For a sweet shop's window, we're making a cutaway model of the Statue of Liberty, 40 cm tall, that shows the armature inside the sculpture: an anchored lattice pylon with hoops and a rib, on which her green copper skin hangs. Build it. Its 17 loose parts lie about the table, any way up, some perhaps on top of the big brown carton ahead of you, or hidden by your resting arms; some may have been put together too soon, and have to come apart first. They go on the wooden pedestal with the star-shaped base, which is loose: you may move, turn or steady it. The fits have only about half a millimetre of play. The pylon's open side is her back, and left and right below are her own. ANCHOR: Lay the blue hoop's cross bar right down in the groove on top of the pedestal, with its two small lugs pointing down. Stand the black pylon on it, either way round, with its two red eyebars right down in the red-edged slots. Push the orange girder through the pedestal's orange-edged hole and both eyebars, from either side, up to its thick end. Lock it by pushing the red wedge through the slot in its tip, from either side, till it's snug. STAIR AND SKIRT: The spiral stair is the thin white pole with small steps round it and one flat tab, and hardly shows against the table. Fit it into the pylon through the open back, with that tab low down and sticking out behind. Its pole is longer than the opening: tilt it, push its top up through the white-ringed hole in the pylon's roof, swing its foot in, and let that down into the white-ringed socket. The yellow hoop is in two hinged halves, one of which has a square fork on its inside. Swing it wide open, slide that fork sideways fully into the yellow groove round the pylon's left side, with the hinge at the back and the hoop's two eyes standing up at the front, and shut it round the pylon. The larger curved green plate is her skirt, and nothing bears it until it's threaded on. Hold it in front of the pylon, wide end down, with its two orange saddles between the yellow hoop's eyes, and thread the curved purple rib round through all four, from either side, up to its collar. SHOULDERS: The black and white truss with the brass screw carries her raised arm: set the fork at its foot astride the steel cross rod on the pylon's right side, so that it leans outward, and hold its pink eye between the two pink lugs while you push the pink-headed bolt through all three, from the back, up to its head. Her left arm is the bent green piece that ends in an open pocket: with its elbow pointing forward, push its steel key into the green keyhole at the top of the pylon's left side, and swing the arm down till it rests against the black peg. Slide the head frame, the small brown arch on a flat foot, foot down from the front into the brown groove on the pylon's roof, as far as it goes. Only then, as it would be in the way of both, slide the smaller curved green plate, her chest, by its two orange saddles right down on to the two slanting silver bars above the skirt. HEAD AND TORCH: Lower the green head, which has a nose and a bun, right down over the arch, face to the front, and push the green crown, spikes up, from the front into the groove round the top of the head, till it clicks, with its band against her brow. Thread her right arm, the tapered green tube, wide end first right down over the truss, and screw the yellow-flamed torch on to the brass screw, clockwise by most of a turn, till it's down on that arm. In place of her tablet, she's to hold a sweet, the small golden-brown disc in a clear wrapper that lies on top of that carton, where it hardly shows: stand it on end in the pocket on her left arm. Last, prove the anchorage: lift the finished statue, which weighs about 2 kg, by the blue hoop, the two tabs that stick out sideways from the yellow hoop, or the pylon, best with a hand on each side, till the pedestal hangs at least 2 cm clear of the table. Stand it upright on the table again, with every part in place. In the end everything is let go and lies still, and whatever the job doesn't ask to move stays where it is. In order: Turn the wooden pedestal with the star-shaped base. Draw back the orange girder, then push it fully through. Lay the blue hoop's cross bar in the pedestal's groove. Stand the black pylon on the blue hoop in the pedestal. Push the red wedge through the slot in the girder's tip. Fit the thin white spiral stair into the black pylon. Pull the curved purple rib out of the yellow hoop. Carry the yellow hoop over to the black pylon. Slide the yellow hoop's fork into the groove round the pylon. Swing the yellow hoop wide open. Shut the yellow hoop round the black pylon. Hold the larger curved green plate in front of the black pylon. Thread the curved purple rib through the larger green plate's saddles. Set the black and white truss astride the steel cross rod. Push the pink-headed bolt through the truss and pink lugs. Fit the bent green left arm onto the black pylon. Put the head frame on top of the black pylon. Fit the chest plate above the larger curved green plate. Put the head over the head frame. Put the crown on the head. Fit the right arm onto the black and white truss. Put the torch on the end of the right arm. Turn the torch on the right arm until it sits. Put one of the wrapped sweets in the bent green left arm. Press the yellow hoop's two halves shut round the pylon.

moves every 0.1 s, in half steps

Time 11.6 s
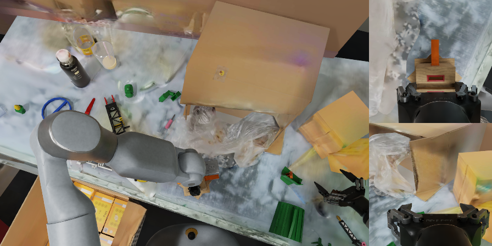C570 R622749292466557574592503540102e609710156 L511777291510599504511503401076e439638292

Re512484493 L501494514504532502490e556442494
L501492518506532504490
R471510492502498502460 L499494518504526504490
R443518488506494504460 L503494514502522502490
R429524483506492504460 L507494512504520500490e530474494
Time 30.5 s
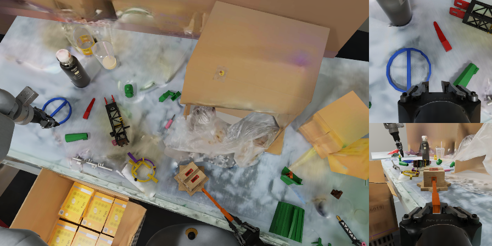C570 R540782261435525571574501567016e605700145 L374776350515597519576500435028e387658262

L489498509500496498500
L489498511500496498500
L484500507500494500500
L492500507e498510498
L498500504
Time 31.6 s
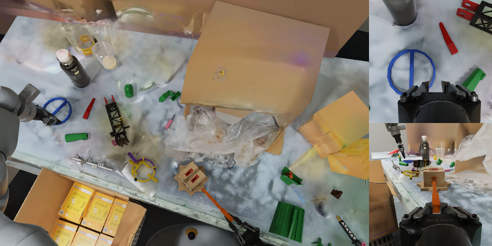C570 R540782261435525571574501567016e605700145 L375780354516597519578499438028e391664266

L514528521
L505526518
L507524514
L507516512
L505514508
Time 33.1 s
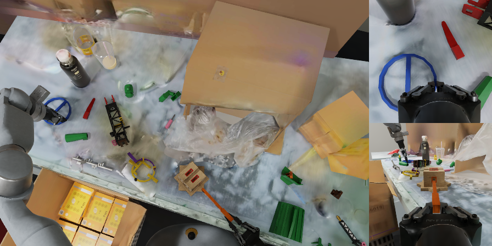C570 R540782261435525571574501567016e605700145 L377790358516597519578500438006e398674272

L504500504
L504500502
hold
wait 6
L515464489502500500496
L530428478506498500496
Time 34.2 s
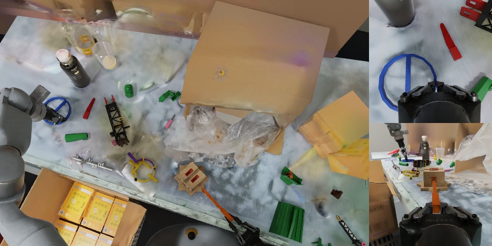C570 R540782261435525571574501567016e605700145 L377785357514597521579502439006e394669269

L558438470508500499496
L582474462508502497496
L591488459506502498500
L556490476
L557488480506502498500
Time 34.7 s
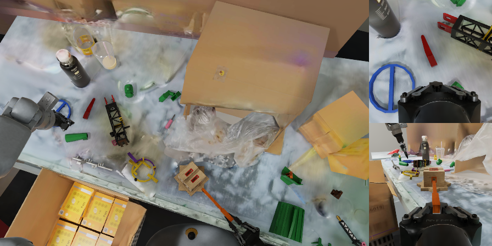C570 R540782261435525571574501567016e605700145 L391778350514595527580506440000e382657254

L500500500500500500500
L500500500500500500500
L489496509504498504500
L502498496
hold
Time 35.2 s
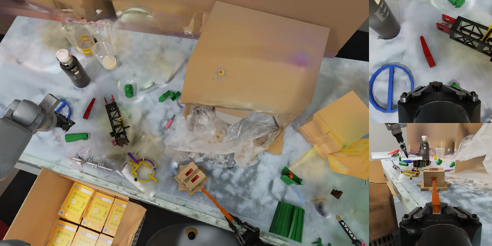C570 R540782261435525571574501567016e605700145 L391778350513595528580506441000e381657253

hold
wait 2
L470496504496498500514
L446494504492498499514
L432496507492496501512
L454502501
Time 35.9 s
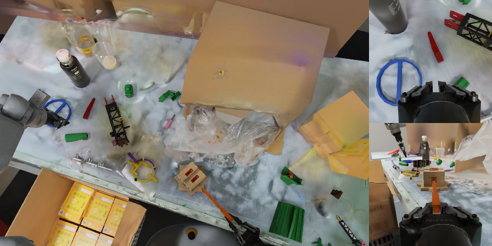C570 R540782261435525571574501567016e605700145 L383776351514596525581503441013e383657256

L464502501
L470502498496500500500
L466502498
L470502500496498502500
L476502498
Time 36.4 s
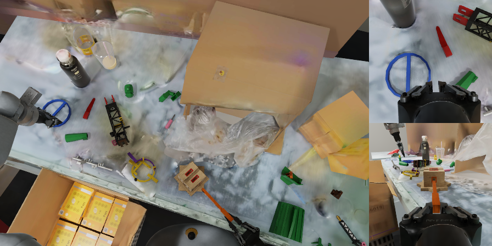C570 R540782261435525571574501567016e605700145 L377776351514596523582501442014e385658258

L480502499496500500500
L482504497
L480504497
L480502497496498502500
L488502499e511498515
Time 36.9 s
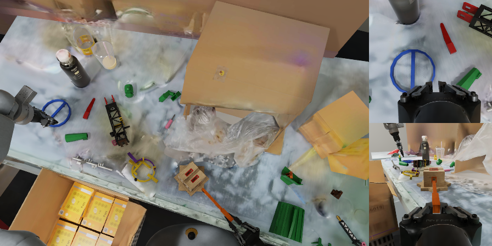C570 R540782261435525571574501567016e605700145 L373776351514597521582500442014e386659260

L494502498
L494502498
hold
hold
hold
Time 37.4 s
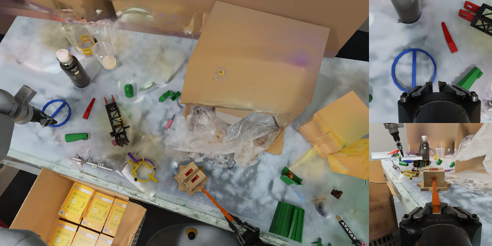C570 R540782261435525571574501567016e605700145 L372776351514597520582500443014e387659262

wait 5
L511522513
L520538525500502498500
L520536523
L505526518
L503524514
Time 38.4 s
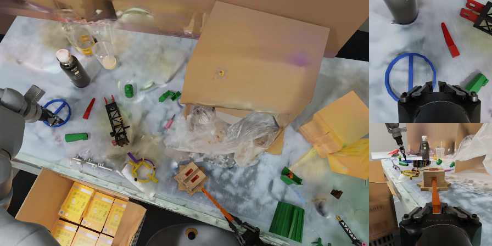C570 R540782261435525571574501567016e605700145 L376784355515597520581499442014e392665267

L507522512
L505514510
L500512506
L502512506
L502514506
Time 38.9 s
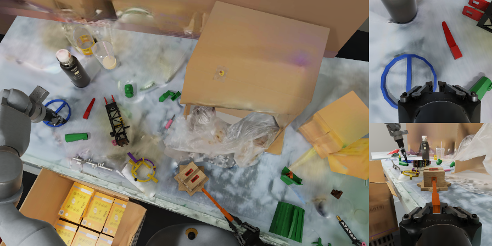C570 R540782261435525571574501567016e605700145 L377788357515597520581500442014e395669270

L502512506
L502512504
L502508504
L502504504500500498487
L502500504500500498487
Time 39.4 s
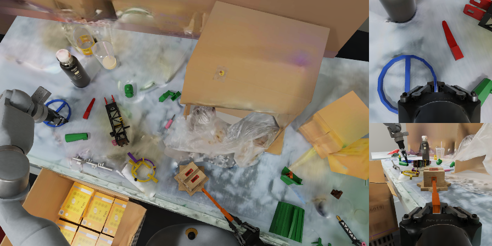C570 R540782261435525571574501567016e605700145 L378791357515597519581499442007e397672271

L498498502502498500493
hold
hold
hold
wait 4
L500480498
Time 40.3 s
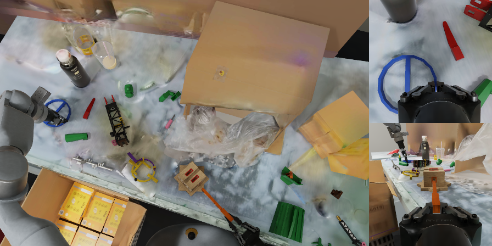C570 R540782261435525571574501567016e605700145 L378790357515597520582499442006e395671270

L500458496
L519450489504500500496
L544458477506500502496
L570474463506502500496
L584484462508502497496
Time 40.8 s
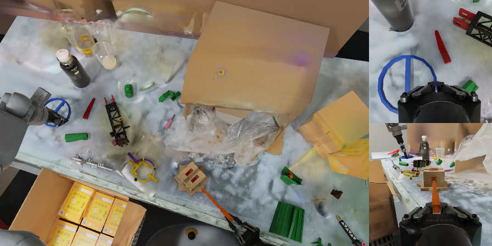C570 R540782261435525571574501567016e605700145 L384780353513596526583504444006e385659259

L578488464508502497496
L578486466508502499496
L578486468508500499496
L582486464508500499496
L553492478
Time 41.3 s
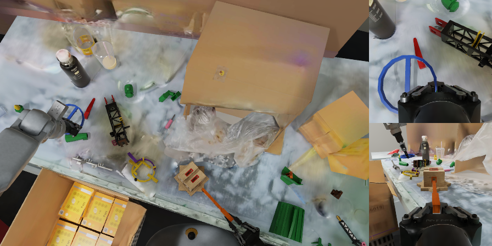C570 R540782261435525571574501567016e605700145 L400777345511594533584509446006e378656246

L553492478506502498496
L554488476508498501496
L572488463508498499496
L553490478506502498496
L549492478506502500496e497488490
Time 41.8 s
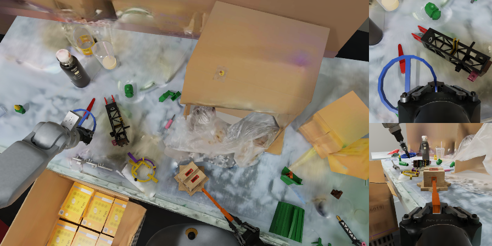C570 R540782261435525571574501567016e605700145 L412774339510592539584512448006e375656239

L552488474508498501496e495488488
L571490461508500501496
L546496475
L548496475504502500496
L552490474506498502496
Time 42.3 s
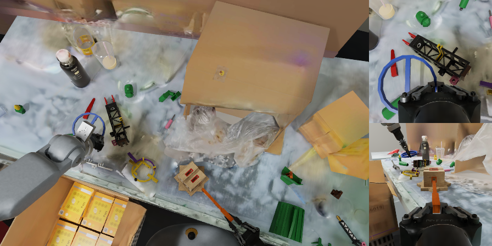C570 R540782261435525571574501567016e605700145 L424772333508589545585518450006e374655237

L574490463506500500496
L548494476
L546496475
L552492474504500500496e505490516
L572492465e510490523
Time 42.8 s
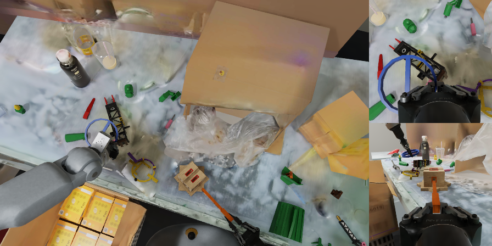C570 R540782261435525571574501567016e605700145 L437770326508587548585519451006e375655238

L544496475
L544498477500504500496
L554498472498504502496
L574496463496506500496
L545496481
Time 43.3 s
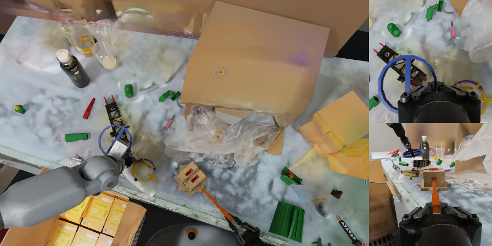C570 R540782261435525571574501567016e605700145 L451768320508588547584519449006e377654245

L543498479498504498496
L552498474496506500496e523482542
L572496467494508498496e530478556
L539498481496506500496
L537500479496506500496
